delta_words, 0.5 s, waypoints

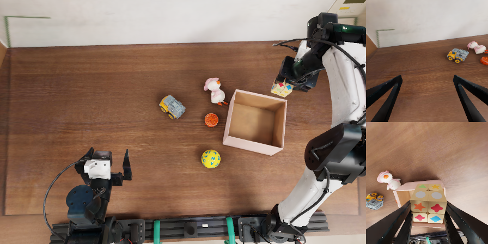R 326 608 369, -6 99 16, 93 12 -35, 50. L -220 636 150, 0 30 95, 99 10 -3, 99. Camera 794, 0 93 36, 100 0 0

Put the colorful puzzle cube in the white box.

R left 92 down 23 near 121 tipnear 11 ccw 12 tipleft 3 close 17 L right 0
